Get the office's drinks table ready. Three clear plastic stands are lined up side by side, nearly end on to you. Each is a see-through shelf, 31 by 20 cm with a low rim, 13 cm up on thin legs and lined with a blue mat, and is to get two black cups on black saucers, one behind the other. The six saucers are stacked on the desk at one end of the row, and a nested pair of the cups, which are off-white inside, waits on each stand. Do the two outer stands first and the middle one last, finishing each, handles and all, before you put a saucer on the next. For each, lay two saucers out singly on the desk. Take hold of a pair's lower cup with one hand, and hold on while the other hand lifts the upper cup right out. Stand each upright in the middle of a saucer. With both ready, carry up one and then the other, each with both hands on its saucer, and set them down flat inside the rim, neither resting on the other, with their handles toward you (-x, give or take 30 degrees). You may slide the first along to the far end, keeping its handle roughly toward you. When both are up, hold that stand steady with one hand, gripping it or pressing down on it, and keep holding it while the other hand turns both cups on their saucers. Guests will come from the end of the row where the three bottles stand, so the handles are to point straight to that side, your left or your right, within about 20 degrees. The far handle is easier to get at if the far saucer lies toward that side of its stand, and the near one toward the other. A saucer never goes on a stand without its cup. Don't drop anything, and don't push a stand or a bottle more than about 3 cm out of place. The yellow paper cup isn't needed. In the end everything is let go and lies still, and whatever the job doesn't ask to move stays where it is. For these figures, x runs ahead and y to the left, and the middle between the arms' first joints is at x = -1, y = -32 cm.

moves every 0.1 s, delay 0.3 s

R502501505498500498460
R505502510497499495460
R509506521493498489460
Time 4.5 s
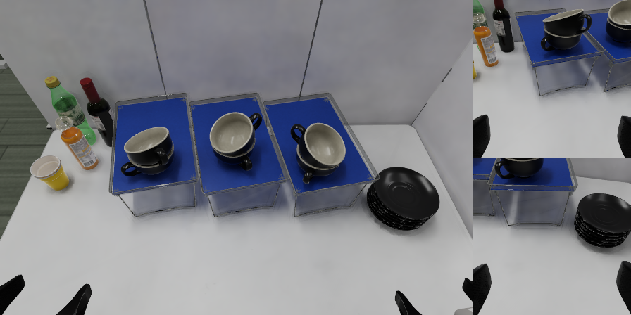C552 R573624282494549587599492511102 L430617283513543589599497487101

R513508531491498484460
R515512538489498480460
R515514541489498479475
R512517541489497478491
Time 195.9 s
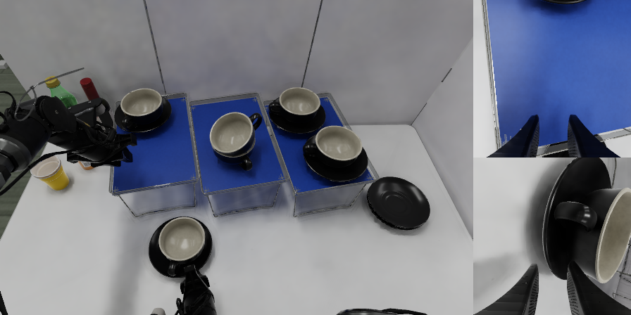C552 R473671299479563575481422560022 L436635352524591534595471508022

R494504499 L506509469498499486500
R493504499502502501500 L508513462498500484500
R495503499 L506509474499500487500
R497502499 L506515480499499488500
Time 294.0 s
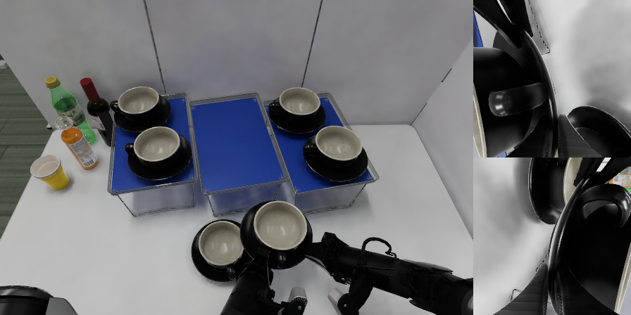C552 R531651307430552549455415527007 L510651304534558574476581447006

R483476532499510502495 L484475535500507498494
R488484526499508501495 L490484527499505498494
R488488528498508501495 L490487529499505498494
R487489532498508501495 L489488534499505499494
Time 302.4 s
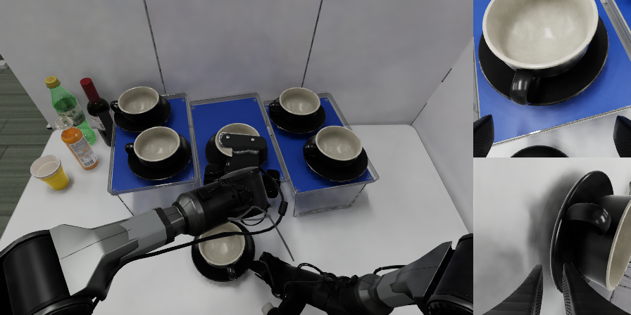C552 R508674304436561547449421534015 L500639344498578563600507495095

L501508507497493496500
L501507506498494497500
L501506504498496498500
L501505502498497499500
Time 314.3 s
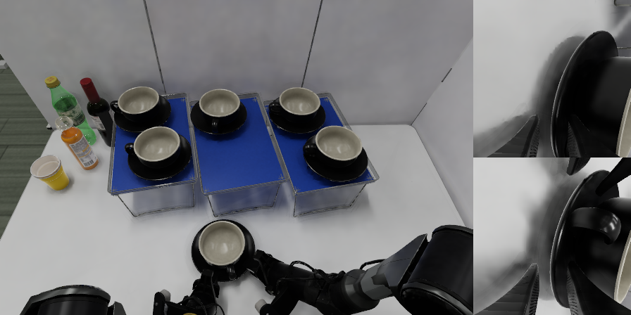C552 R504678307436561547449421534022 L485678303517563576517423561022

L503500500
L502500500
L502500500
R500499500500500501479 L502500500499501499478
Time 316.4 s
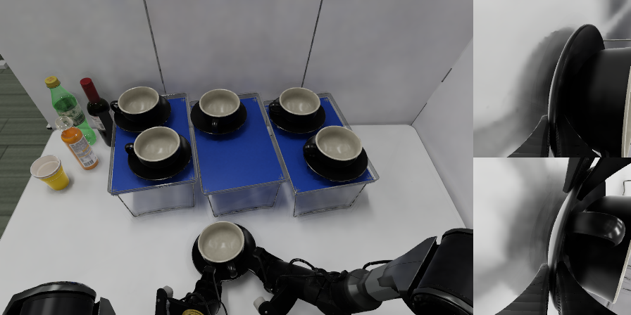C552 R504674307435559547452419535005 L487675303521563575515422561004

R497490503504499502496 L497489506506500502496
R498493502503499502496 L497492505505500501496
R499495502 L498494504504500501496
R499497501 L498496503
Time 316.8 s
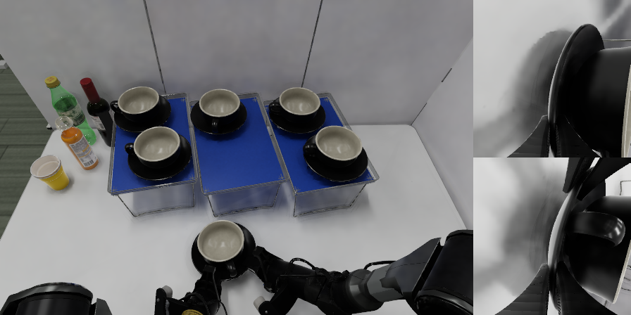C552 R503673307434558548453419534005 L487674303520562576515421560004

L499498502
hold
hold
hold
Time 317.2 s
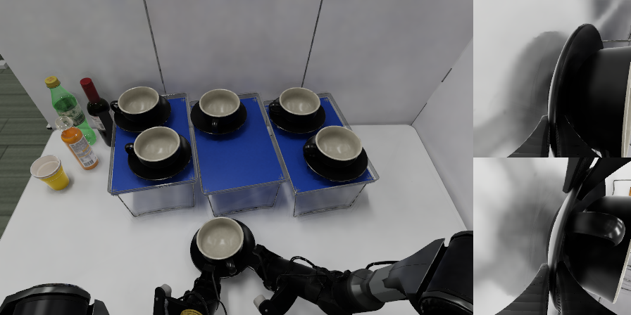C552 R503671308433556549454417531005 L486672304520559578516419557004

hold
hold
R501498498 L501497500
R503494498500501500496 L502493500
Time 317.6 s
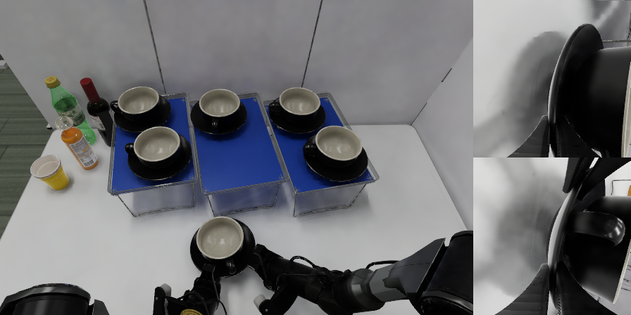C552 R503671308433556549454417531005 L486672304520559578516419557004

R507484496500502500496 L506483498501501500496
R512476494500503500496 L511474497502502499496
R516468492500505500496 L515466497502504499496
R518463492500506501496 L517461497503504499496
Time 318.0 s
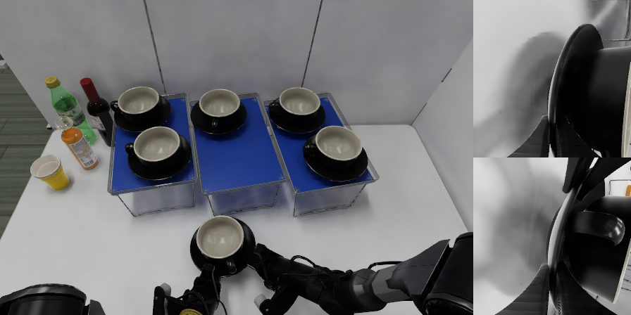C552 R503669308432555550455416530005 L487669304521558579517419556004

R519461494499506501496 L518457499503505499496
R519460497499506502496 L519456501503505499496
R517460505498508502496 L516457510503506498496
R514461513498509502496 L515457518503507498496
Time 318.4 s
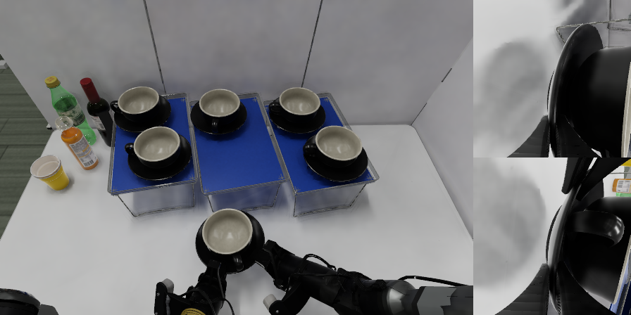C552 R509656306434553553456415530005 L492657303525555580518416552004

R509466524498510502496 L510462530503508498496
R505470532497511502496 L507465539503508498496
R502477537497511502496 L505472544503509498496
R501481539497511503496 L504476546503509497496
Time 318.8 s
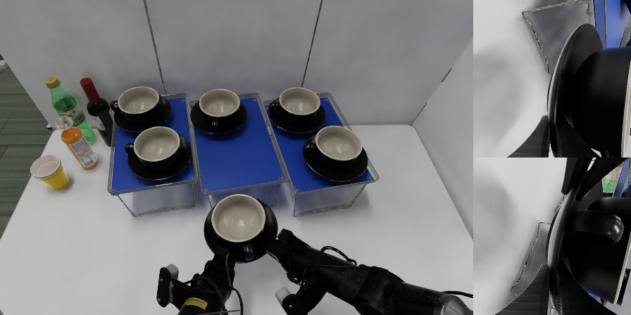C552 R513644308437551558459414530005 L496645306531552579522415548004

R500488530497509503496 L503483535502507498496
R499492532497508503496 L502487536502506498496
R498494536497508503496 L502488540502506498496
R499495531497508504496 L502489535502505498496
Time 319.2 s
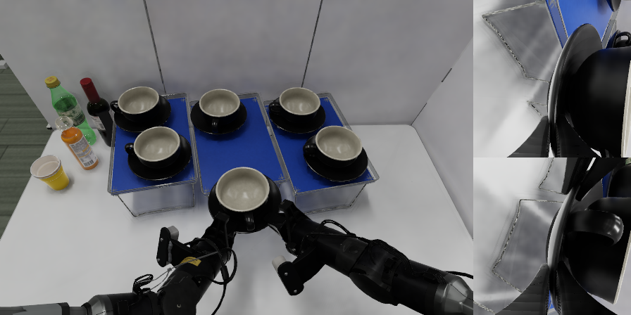C552 R513638319442551564460414533005 L496639319538551577524414545004

R500497533497508504496 L504492537501506499496
R501500537497509503496 L505494541500506499496
R500499533497508503496 L504494536500505499496
R501501535498507503496 L505496538499505499496
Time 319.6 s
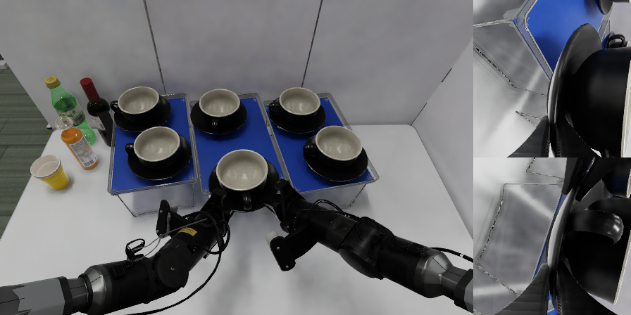C552 R512637328445551566462414535005 L495638329542551575527414543004

R502503537497507503496 L505499541498505500496
R502502530498506503496 L505498532498504499496
R501503526499505503496 L505499528499503499496
R501504525500504502496 L504500527498502500496
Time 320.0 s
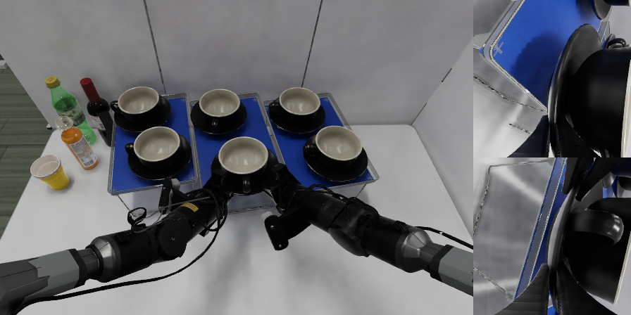C552 R513638339449552569465415539005 L495639341545553572530415543004

R501506522500504502496 L504503524
R500507517500503502496 L503505518
R499509511 L502507511
R499510508 L502508508
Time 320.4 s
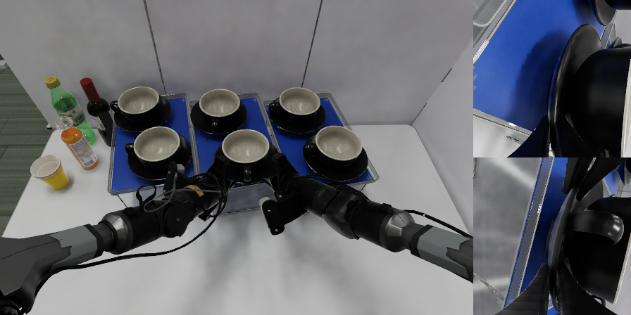C552 R513641346451552570467415541005 L496642348546555569533417544004

R499509506 L502507507
R500510504 L502508504
R500509502 L502507502
R500508501498502501496 L501506501497500499496
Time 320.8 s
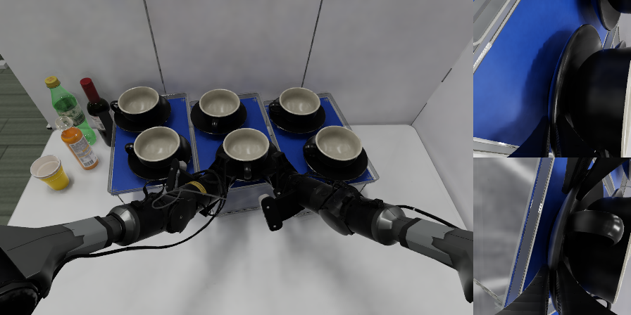C552 R513643348451551571468414540005 L496644351547554570533416543004

R500508500497502501496 L501506500496500499496
R500508500497502501496 L501506500496500499496
R500508500497502501514 L501506499496499499514
R500508500497502501510 L501506500496499499510
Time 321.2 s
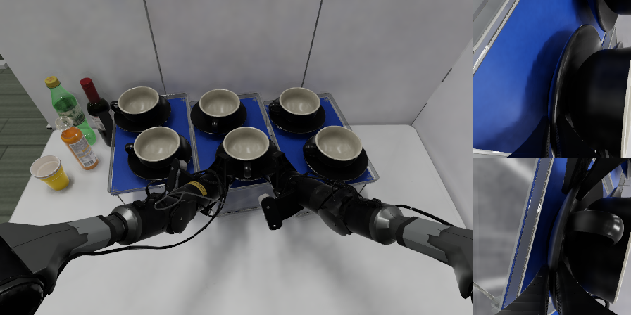C552 R514644349451550572468414538005 L496645351547553571533415541004

R500507500497502501507 L501506500496499500507
R501504500 L501505499
R501504499 L501505498498501502500
R501503499 L501504497
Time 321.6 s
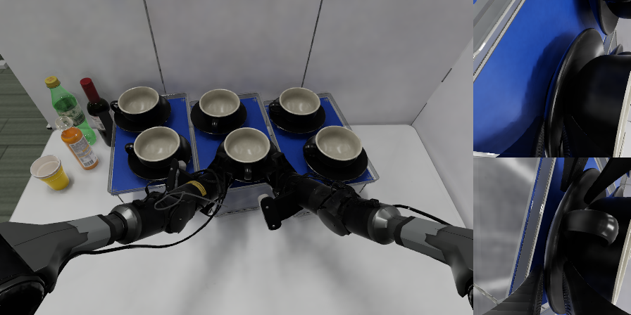C552 R513645349451550572469414540015 L496645352547552571530415543014

R504498495 L497500493
R508494490 L494495488
R512488484 L490489483
R514484481 L487485479
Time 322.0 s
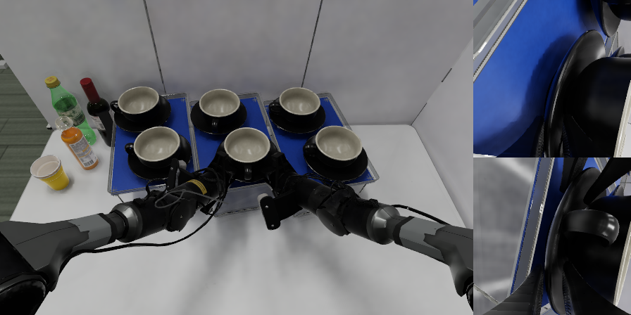C552 R513645349452550572471414541015 L496645352547553570530415544014

R511488486 L490489483
R507493492 L495495488
R505498497 L498499492
R504499498 L499501494
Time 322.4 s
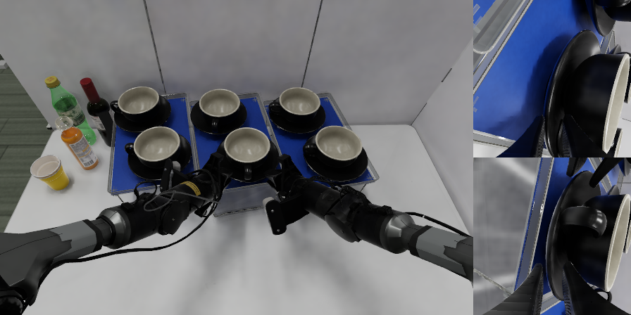C552 R516641344451550571471414541015 L493641348547554570530416544014

R504499499 L500501494
R504499499 L500500494
R503500499 L500500495
R503500500 L500500498
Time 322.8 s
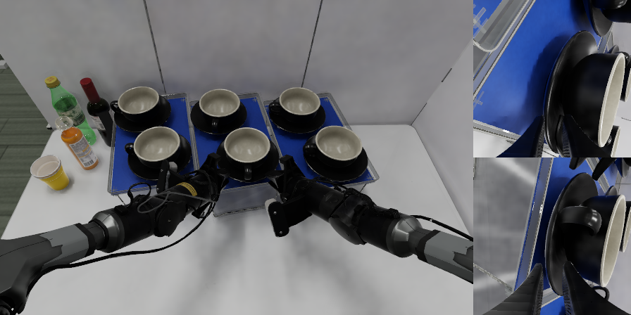C552 R516641344451551571471414541015 L492641347547554570531416544014

R502500501
hold
hold
hold
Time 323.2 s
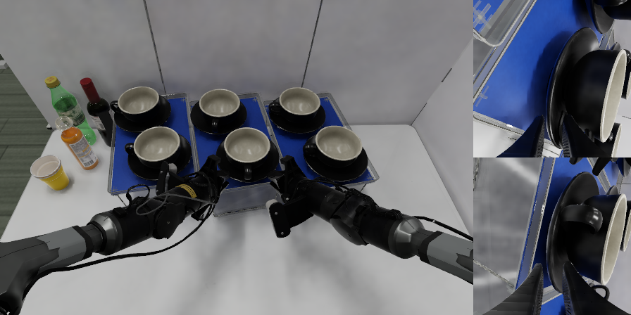C552 R517640343452551571470414542015 L492641346547554570531416544014

hold
R500500497499501502515 L496498502500501502507
R500501494498502505515 L493496505500502504507
R498505486495505511508 L484491512500502508500
R496507481493508516500 L478484520501503512500
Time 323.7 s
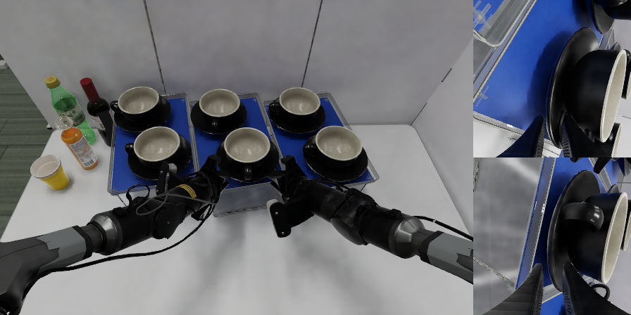C552 R517641343452551571470414542018 L492641346547554570531416545016

R492507481492510521500 L476479526502504515500
R488507482492511523500 L477479527502504517500
R485508485491512523500 L480481528502503518500
R483509487491513523500 L483484529502502518500
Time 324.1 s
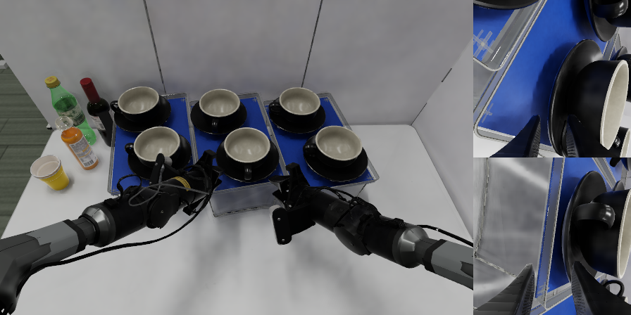C552 R518643339451551571480415549029 L488639349544560567539420545020

R482513491490513523500 L486487530501502518500
R481515493490514522500 L487491531501501518500
R480516495491514522500 L489492530501501519500
R479516496491515522500 L490492531501500519500
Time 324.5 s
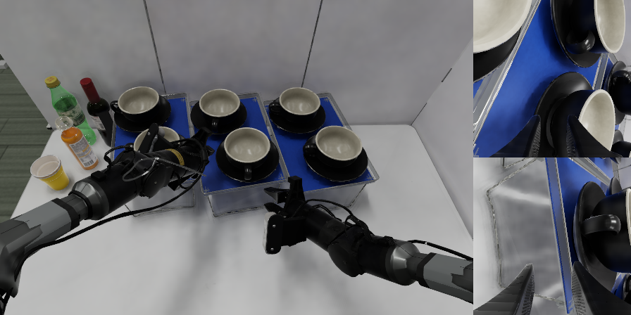C552 R513646334449547572507418557029 L482632357535565567555428541020

R479516497491516522500 L491492531501500519500
R479516498491516521500 L492492530501499518500
R478515500492516521500 L494493528502500519500
R477513502493516521500 L495494528502500519500
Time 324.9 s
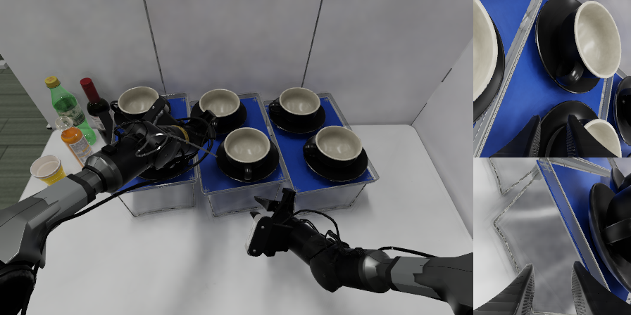C552 R506651332450543575534430563029 L479629367523570567569439540020

R477513503493516522500 L495495527502500519500
R477513503493516522500 L495495527502500519500
R477514504493516522500 L495496527503500519500
R476514505494516521500 L495497527503499519500
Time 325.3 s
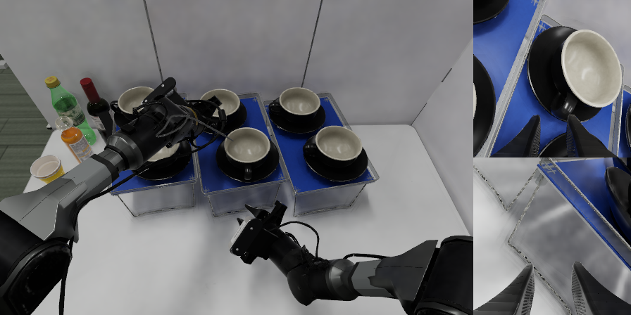C552 R500657331454541579558446561029 L477627376509572568579453539020

R477515506494516521500 L495498526503499519500
R479514506495515520500 L495500524503499519500
R485509505496512515500 L495500517502500514500
R488508505497510513500 L496502515502499512500
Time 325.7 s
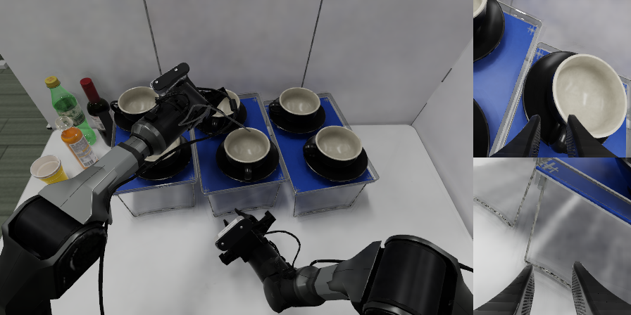C552 R492663332460539583580469552029 L476625385494571571588470538020

R489507506498509511500 L496502514502499510500
R489507506499508510500 L497502513502499510500
R490506505499507508500 L497502511502500509500
R492504503500505507500 L497502509501500507500
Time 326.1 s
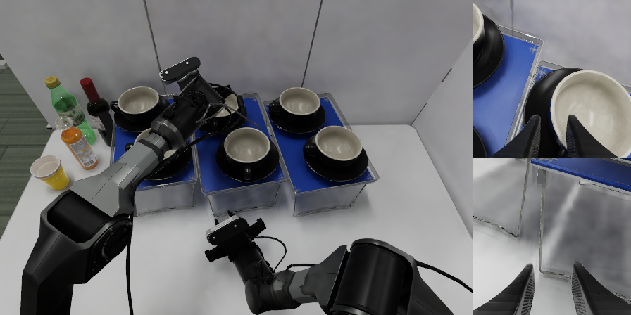C552 R488667334465538586589485543029 L476626390485568572591481537020

R493503503500504506500 L498502508501500506500
R493503504500504506500 L498502508501499506500
R493503505500505506500 L498502508502499506500
R494502504500504505500 L498502507502499505500
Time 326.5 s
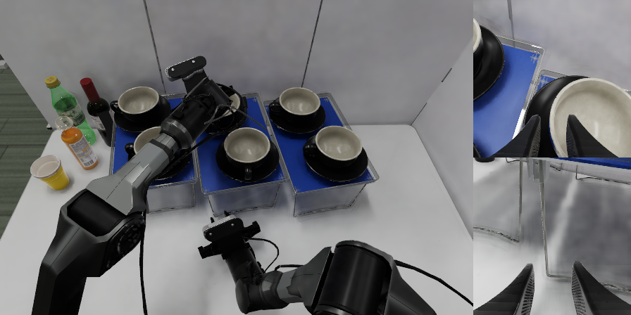C552 R486669336467537587592492538029 L475627393480566572592487537020

R495501502500503503500 L498501505501499504500
R496500501 L498500504
R497500500 L498499503
R497501499 L498499502
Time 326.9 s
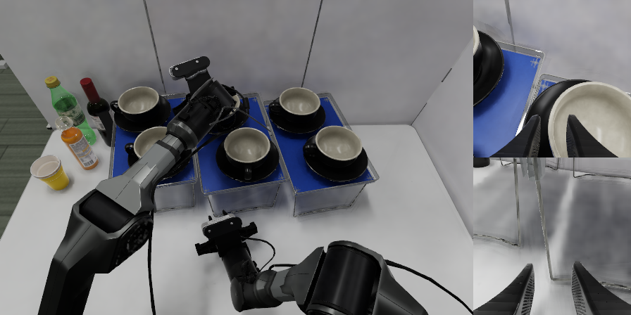C552 R484670338469537588594498534029 L475628395477565573592491537020

R497501498 L498500502
R497501498 L498500502
R498500499 L498500502
hold
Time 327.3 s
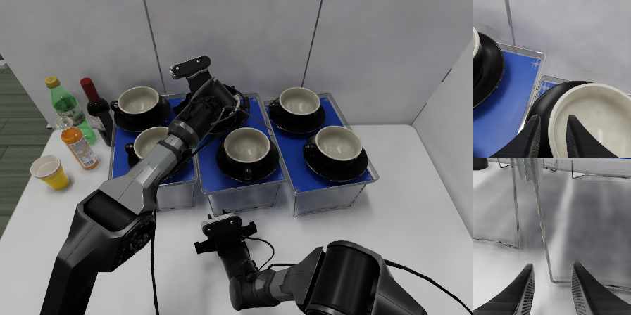C552 R484670338470537588594499533029 L475628395476565573592492537020

hold
hold
hold
hold
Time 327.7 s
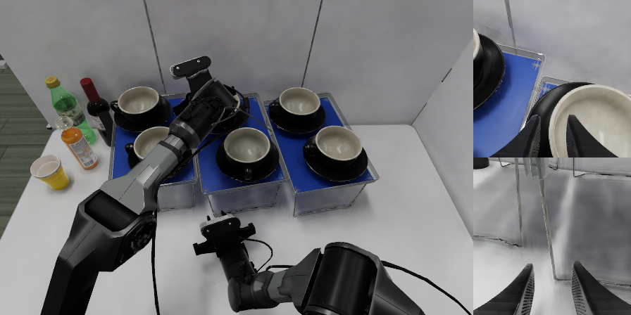C552 R483670337469537588594499533029 L475628395476564573592492537020

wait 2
R498502504
R496504509
R493506516 L500501501
R492508522 L500502501
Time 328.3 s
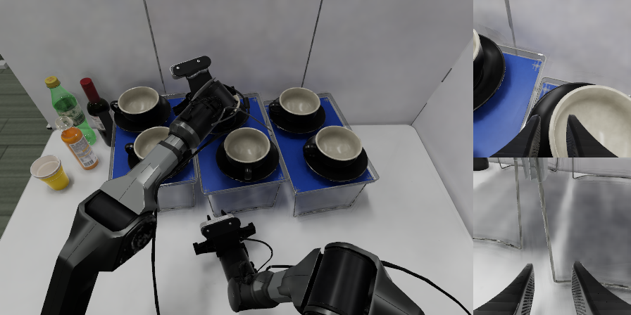C552 R483670338470536588594499533029 L475628395476564573592492537020

R494508519 L499510504
R496508514 L498518507
R497506506 L498522510
R498504503 L498525511500501500500
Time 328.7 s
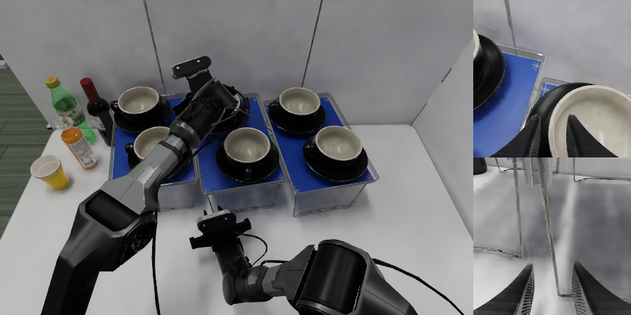C552 R481671343470535589595500532029 L475628395475564573592493538020

R499503501 L499518508
R500503501 L501511504
R500503501499499499471 L501504502
R500503501499499499471 L501502501
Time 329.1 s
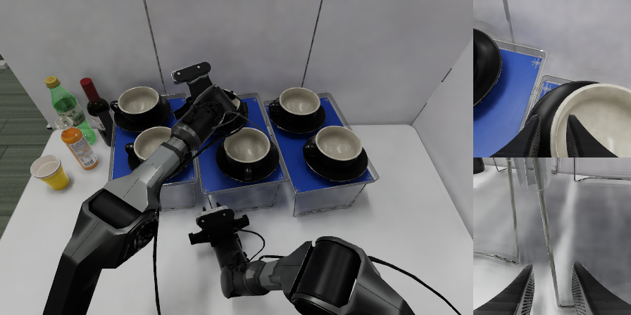C552 R480672344470535589595499532029 L474634398475564573592493538020

R500502501499499499485 L501502501
R498502499 L501502501
R498502499
R498502499
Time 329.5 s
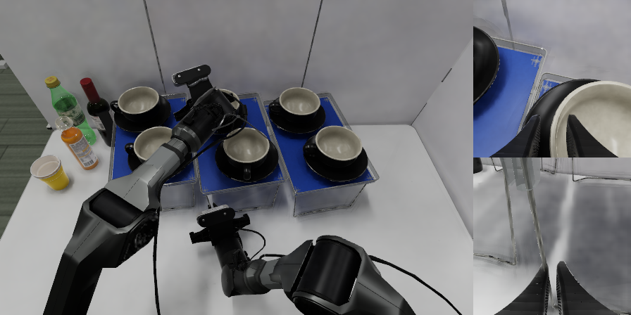C552 R481672345471535589595499532006 L474636398475564573592493537020

R498502499
R498502499
R498502499 L500499500500500500479
R498501499 L500499500500500500479
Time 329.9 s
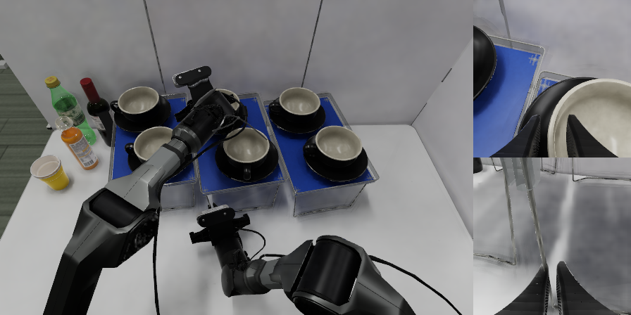C552 R481672345471535589595499532006 L474636398476564573593493537020

L500499500500500500492
L500499500500500500493
L500499500500500500493
hold
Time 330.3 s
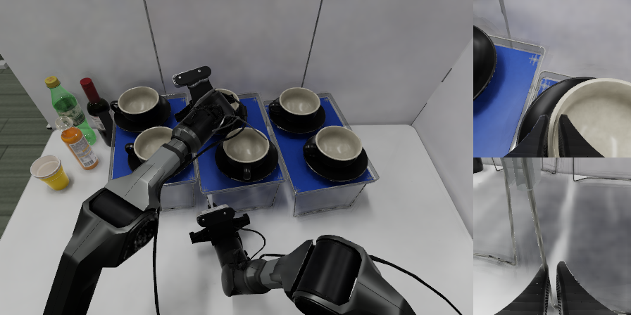C552 R481672345470535589595499532006 L474636398476564573593493537008

L500499501500504500493
L499499503500507500493
L499499506501514500493
L500498509500520500493
L501498511500524500493
L501498511500526500493
L502499511501526500493
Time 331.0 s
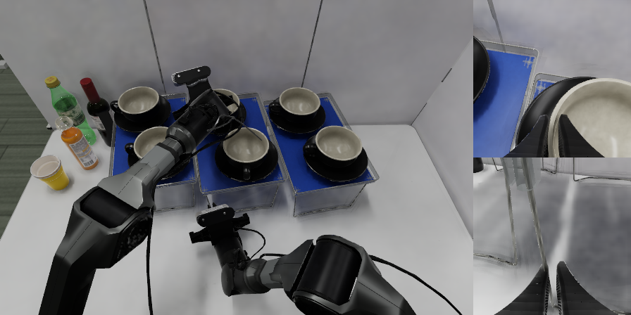C552 R480672345470535589595499532006 L474636399482564575596494528008

L503498511501527500493
L504498511501526499493
L505498510501527499493
L506498510501526499493
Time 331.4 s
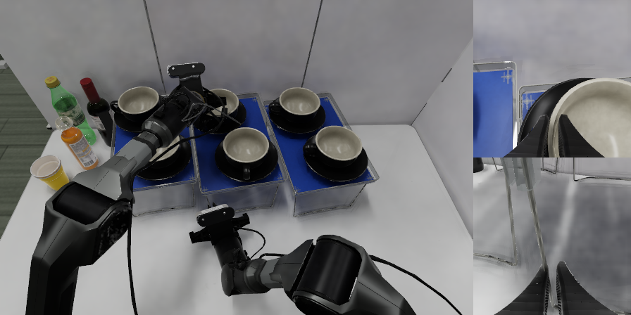C552 R480672345470535589595499532006 L474636403504564577600494500008

L509498511501527499493
L509499509500524499493
L509499507500522499493
L507499503500514498493
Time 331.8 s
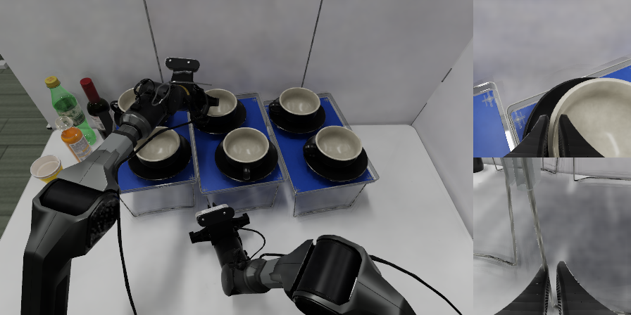C552 R480672345470535589595499532006 L474636407526565572595495471008

L506499501500508498493
L504499500499504498493
L503499500
L503499499
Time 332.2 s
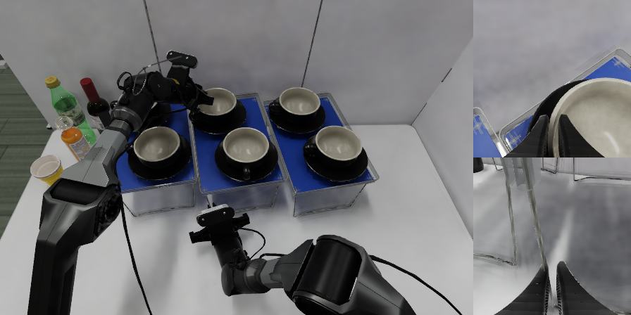C552 R480672345470535589595499532006 L476636409540564565587494451008

L503499499
L503499499500500498515
L502499499500500499515
L502499499500500499511
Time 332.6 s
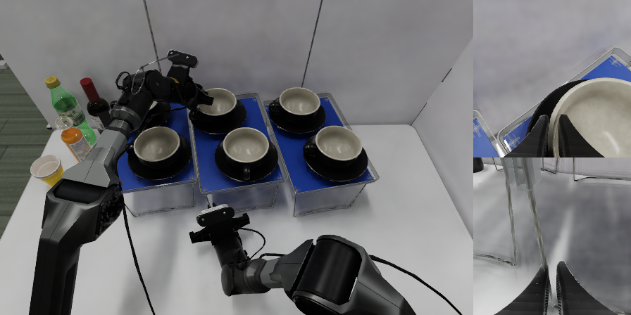C552 R480672345470535589595499532006 L476636409542565564586494450008

hold
hold
hold
L499493498
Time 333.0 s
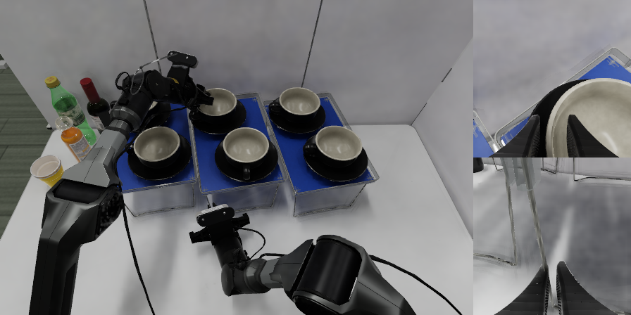C552 R480672345470535589595499532006 L476637409543564563586492449021

L497486496
L495478493501498500500
L494475492
L494481492499497501500
